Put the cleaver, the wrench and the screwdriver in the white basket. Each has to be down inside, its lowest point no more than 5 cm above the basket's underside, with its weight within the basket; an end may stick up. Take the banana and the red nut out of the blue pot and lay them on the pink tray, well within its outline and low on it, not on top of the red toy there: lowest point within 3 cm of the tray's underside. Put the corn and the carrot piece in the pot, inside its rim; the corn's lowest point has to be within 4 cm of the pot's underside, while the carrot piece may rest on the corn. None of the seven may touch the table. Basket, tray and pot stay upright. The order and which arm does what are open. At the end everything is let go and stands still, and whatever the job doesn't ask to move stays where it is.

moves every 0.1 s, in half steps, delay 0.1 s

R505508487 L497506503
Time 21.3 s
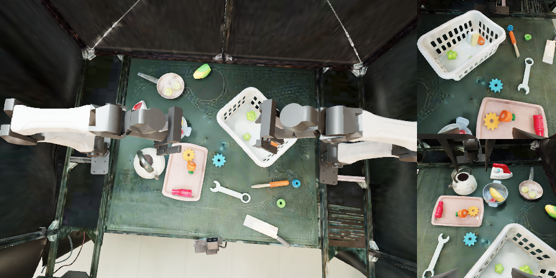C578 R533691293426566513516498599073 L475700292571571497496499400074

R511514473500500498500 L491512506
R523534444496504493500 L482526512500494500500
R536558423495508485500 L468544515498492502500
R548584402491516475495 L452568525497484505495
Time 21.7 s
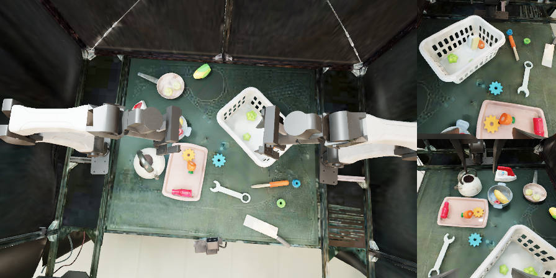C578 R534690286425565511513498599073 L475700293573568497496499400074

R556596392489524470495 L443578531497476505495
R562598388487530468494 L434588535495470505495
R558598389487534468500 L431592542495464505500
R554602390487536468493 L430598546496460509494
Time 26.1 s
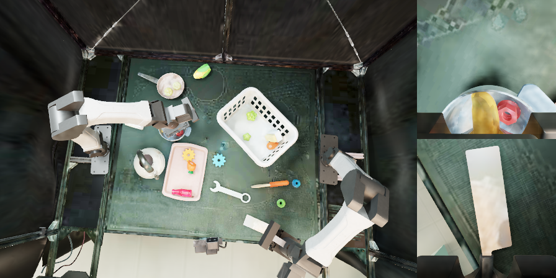C578 R566757202480596517555497583015 L458753315516597517544509411030

R495508505502502500485 L502502498500502500482
R495510507502502500485 L500502498500502500482
R495510505
R495510507
R495508507
R495508505
R493494504498502502490 L500494498500500498490
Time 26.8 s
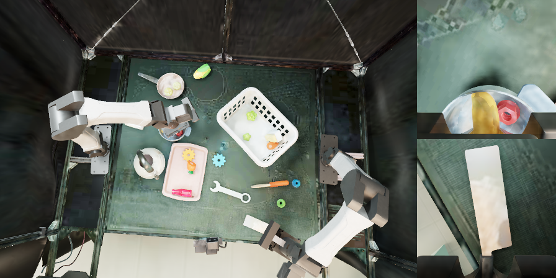C578 R566757202481597517555497583015 L458753315516597517544509410030

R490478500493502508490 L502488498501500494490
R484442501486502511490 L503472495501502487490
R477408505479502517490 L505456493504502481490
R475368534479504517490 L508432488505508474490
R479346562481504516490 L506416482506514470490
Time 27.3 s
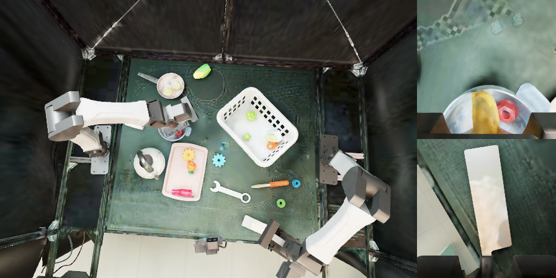C578 R563751202477597512557503582015 L459750315520596518543508410030

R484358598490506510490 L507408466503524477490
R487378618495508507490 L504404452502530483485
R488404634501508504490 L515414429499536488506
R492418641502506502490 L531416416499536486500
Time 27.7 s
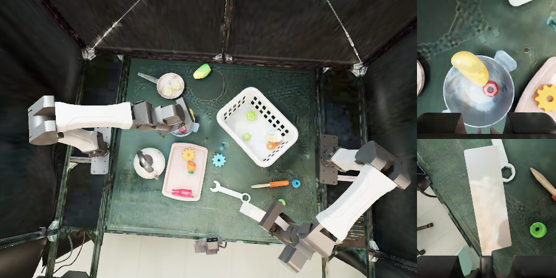C578 R558729216473596508564512576015 L460738310530594518533507406012

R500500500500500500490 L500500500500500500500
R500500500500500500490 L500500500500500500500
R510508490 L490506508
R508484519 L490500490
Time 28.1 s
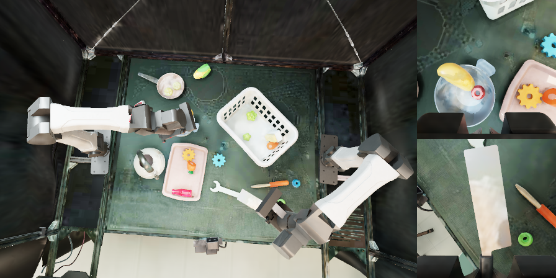C578 R555727223474596509566511574015 L463733306534593516527506404010

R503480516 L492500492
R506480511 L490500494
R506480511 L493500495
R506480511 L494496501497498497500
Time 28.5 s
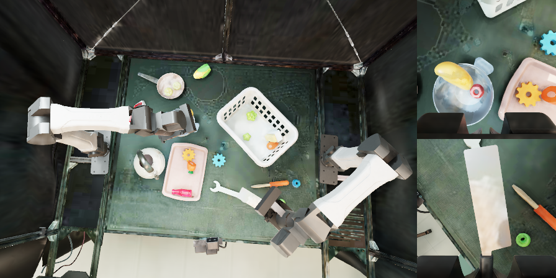C578 R555727224475596510567510574015 L463733306534593516526507404010

R506480509 L500494508496494491500
R503484505 L504490518493486477510
R501494506 L505484523490478463510
R501502504 L500480531487470452514
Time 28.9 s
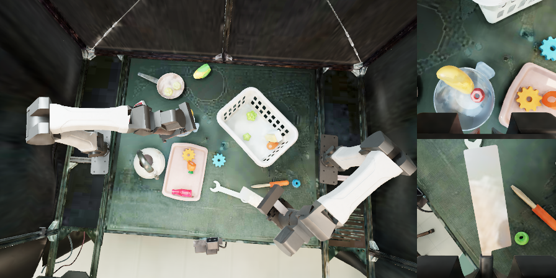C578 R556724224473596508567512573015 L464733307540590516529505404019

R501504504 L503478532488466443509
R501504504 L501486534491466441515
R500504502 L501496534495466440509
R500504502 L503516532500468453516
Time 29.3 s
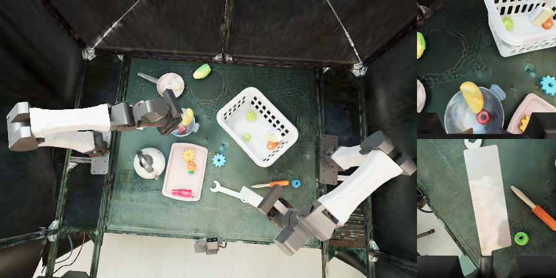C578 R555724225473596509567512573015 L468730315566572524543491410039

R502504502 L505534532501470467509
R502504502 L506544527498476490507
R502504502 L503548524496482509500
R502504502 L498538517496488511500
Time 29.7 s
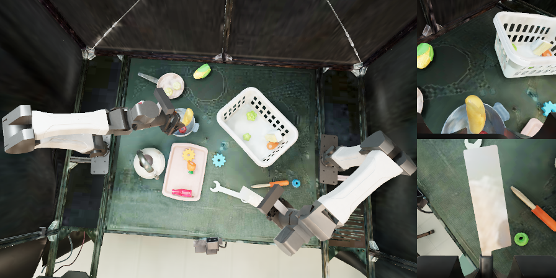C578 R555724225473596509567512573015 L471733318574559532549484415052

R502504502 L499512515498490502500
L503490514499492496500
L503488512499492496500
L504488511499492496500
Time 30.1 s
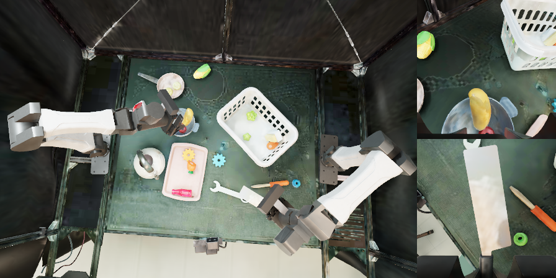C578 R556724225473596509567511573015 L471738319571563532552485416053

L504488511499494496500
L504488509499494496500
L504490507
L503494503
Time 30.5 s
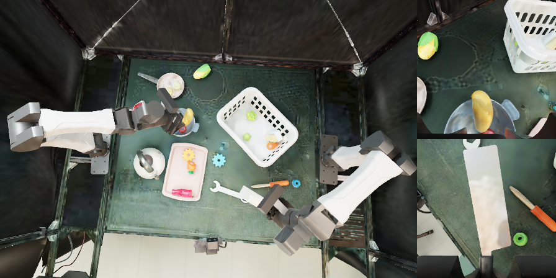C578 R556724225473596509567511574015 L471737320570562534554485417053

L500496502
hold
hold
L509506504498498502500
L516512509497496505500
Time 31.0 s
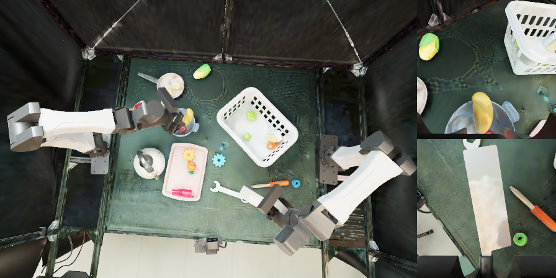C578 R556724225473596509567511574015 L471737320570562534554484417053

L526526515492494508500
L527538519490492510500
L524540515490492510500
L520534508490494508500
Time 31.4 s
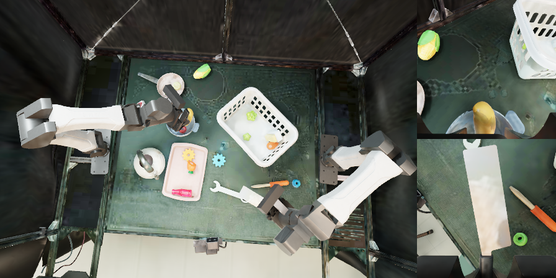C578 R556724225473596509567511574015 L475740323566566535558484420053

L517526504493496506500
L513522503495498503500
L506520499495500505500
L502518498
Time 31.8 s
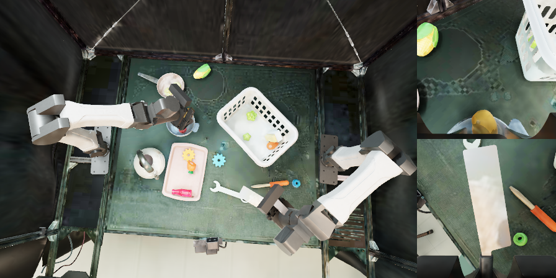C578 R556724225473596509567511574015 L478744324563570535561484422053

L502512498
L501512496
L501512496498502502461
L501510496498502502461
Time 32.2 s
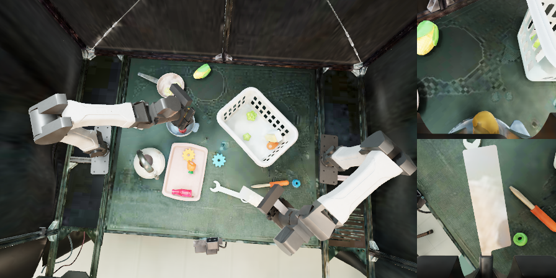C578 R556724225473596509567511574015 L478745325562570535562484423045

L501508496498502500475
L501508496498502500483
L501508496498502500484
L501508496498502500484
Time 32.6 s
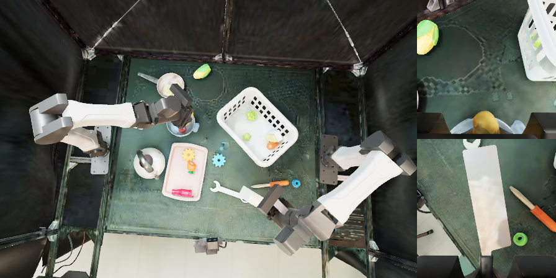C578 R556724225473596509567511574015 L478745325562570535562484423031

L499508496
L497508497
L497508497
L497508497
L495508497
R499496513 L495490495500500498490
R496492528 L495476495501500494490
R493484561500504500490 L495438485505500485490
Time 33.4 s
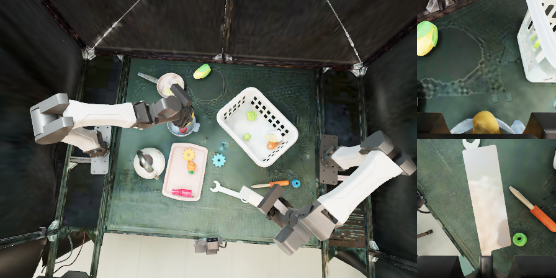C578 R556725226474596510567511574015 L479745325562570535561484423031

R492474586 L492402473507502476490
R492464612498506502490 L492378446498498482490
R493462628500506500490 L491382420487498497490
R495462636502506498490 L501404402476494511490
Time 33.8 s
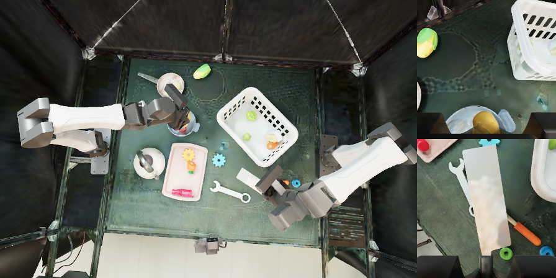C578 R553721242473595512572511569015 L475735318563571532560481422031

R495466636502502498490 L513410399470488513490
R496468634502500498490 L516436392467486517490
R496468634500498498490 L510470387464484524490
R494478634500498498490 L505494382461486529490
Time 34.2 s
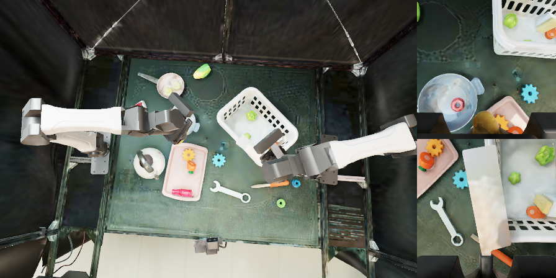C578 R550715268475595517578510561015 L474726300549585520564481426031

R488480634500498500490 L504500378459488529490
R485512620498496502490 L506508376459490529490
R477542609499496504490 L503518374458492532490
R486594567497496497490 L499536384459494536490
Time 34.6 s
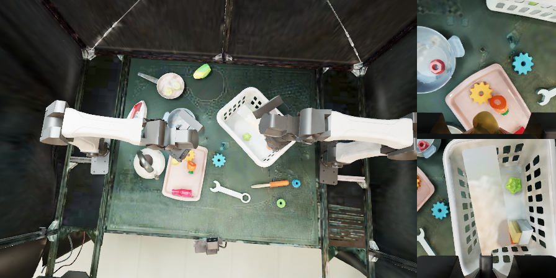C578 R549715292474594521583510555015 L472730282526596504572484432031

R504638530495498485490 L495548393459496539490
R510638500488498474490 L490556414469496535490
R511618494485500470490 L485560432478498531490
R501582496488500474490 L486546454489498523490
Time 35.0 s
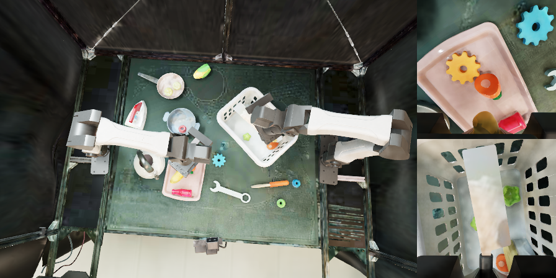C578 R549734299481596520584505555015 L471742268502599488576491436031

R499560496489500480490 L489536470496498517490
R497542497491500486490 L496520482498498509490
R493532497494500489490 L501512487499500506490
R491524498494500493490 L502506491
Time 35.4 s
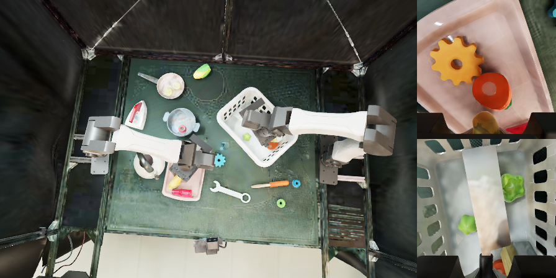C578 R550744298493599516584497555015 L468751264489598485578499438031

R489520498495500495490 L504504491500502500490
R487512499 L502496491
R487508499 L503496493
R485504499 L503496493
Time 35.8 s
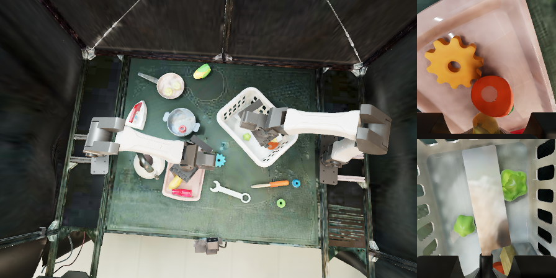C578 R551747298497599515584495555015 L467752263488598484578500438031

R487504499 L503496493
R485504499 L503494493
R485504499 L503494495
R488500501 L503496495
R488496501 L503496497
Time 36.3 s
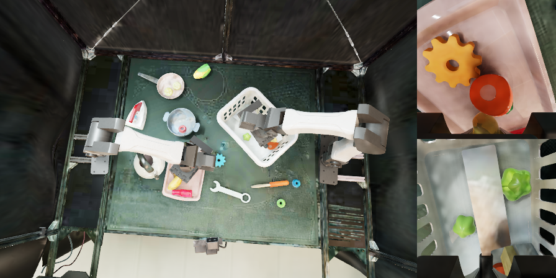C578 R550748298498599514583494555015 L467752263487598484578500437031

R488494503 L504496501
R492496502 L504496501
L504496501
L503496503
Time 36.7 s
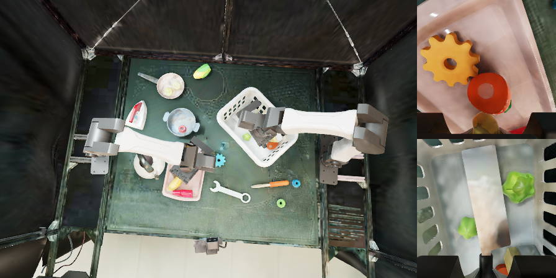C578 R549747298496599513584496555015 L468752262488598484578500437031

L503498503
hold
hold
hold
hold
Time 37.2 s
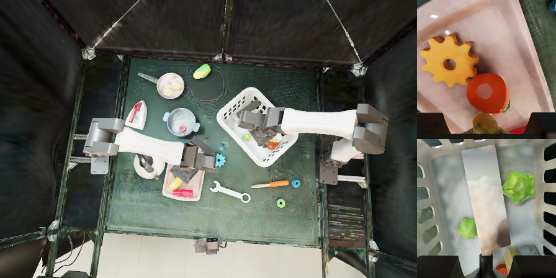C578 R549747298496599513584496555015 L468752262488598485578500437031

hold
hold
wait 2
R500500500500500500514 L500498500500500500516
R500500500500500500513 L500498500500500500516
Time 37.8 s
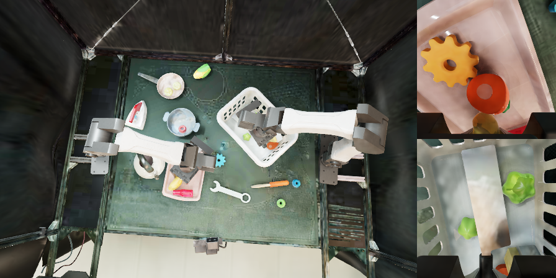C578 R549747298496599513584496555015 L468752263488598485578500437031

R500500500500500500513 L500498500500500500514
hold
R498486500501500506500 L502490500499500496500
R494472501504500511500 L506480499498500492500
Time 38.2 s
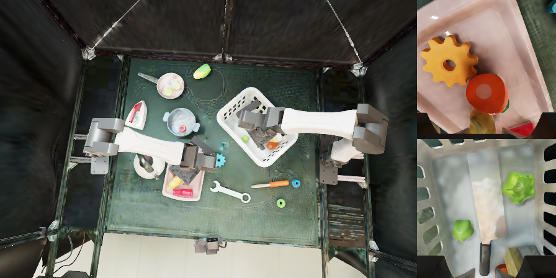C578 R549747298496599513584496555028 L468752263489598485578499437045

R490438500507498525500 L510456500497500484500
R485406499512494538500 L516432501495500477500
R496380489518478547500 L514402507495486468500
R511376477520462547500 L509386512496474464500
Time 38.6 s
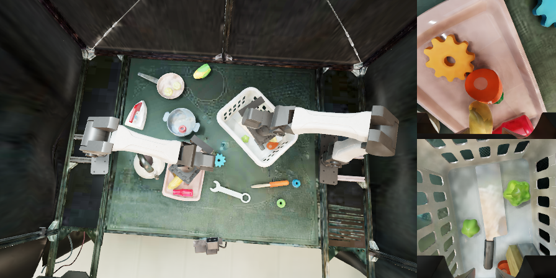C578 R547738299483597517583505556028 L470747262495599484578494437045

R536392451521448540500 L493390534499458467500
R556412428521440532500 L483406553501446475500
R575448404518436527500 L476440579504440483500
R583472394516434527500 L472464596505438487500
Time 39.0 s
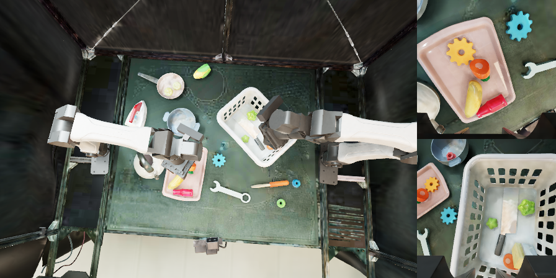C578 R549717292452585520564518575028 L471727267519597483585475453045

R588504389514436528509 L470496609508436490500
R586524389512438528509 L474514614508436490500
R579556401510440527510 L476534616509438494500
R570580417510444527500 L476546616512438497500
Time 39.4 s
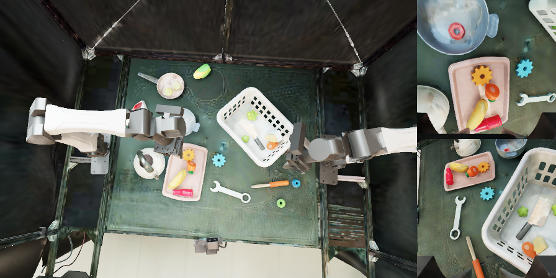C578 R562714271431572501525523594038 L468724285531595495593468482045

R553614441512448510509 L485556612511440506500
R536636457517450492506 L490560606509442514500
R517626476523462475500 L500558592506454517496
R514610481524468460500 L500564578503464522500
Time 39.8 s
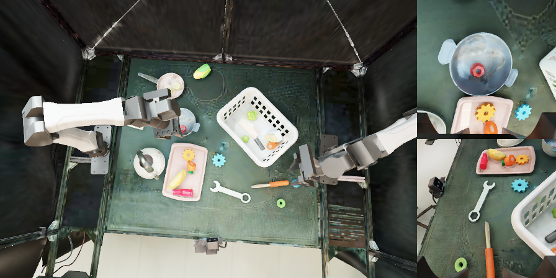C578 R568728261427566484497520598047 L468730303530595510595469509044

R509578486521478465500 L504548554502476518500
R510556490514486472500 L511526543500486510500
R508526492506490489500 L511510524501492504500
R504506491502492498500 L505506513
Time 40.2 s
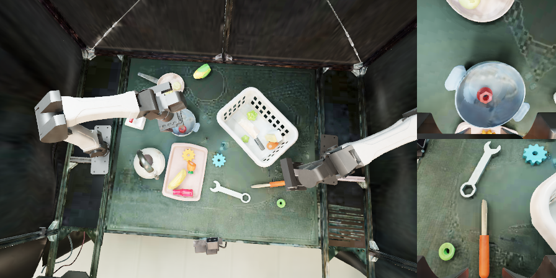C578 R569741259444582487491509599047 L468737311519597513595478521041

R502498491498494502500 L499506506
R502498491 L499506504
R502498491 L499506504
R504498491 L499508504
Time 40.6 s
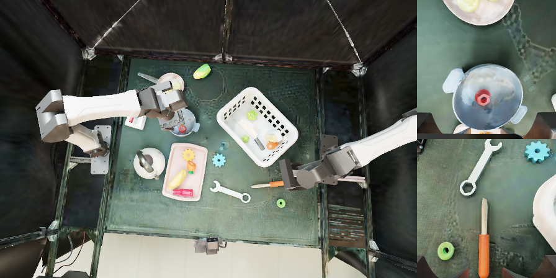C578 R569742259445582487490509599047 L469737312519597514595478521041

R503498493 L499506504
R501500496 L498504502
R502498498
hold
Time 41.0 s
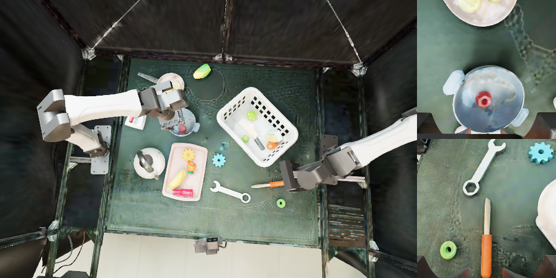C578 R569742258445582486489509599047 L469738313518597514595479522041

hold
R502504502
R502504502
R502504502
R502504502
R502504502
R502504502
R502504502
R502504502
R502504502
R502504502
R502504502
R502504502
R502504502
R502504502
R491508498503500495500 L507508505498500502500
R480512494505502493500 L512516510499498504500
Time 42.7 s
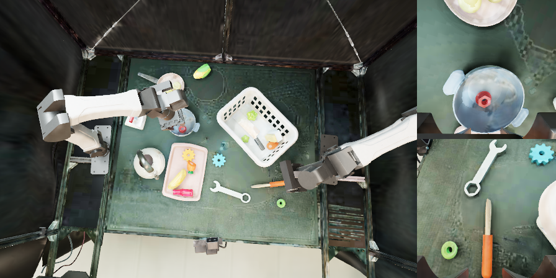C578 R569742258445582486488509599047 L469738313518597514595479522041

R463522490510502481500 L521536514496498511500
R446522485513502475500 L526550517495498515500
R441524482513502475500 L517556513494498518500
R446528485511502477500 L503556505494500518500
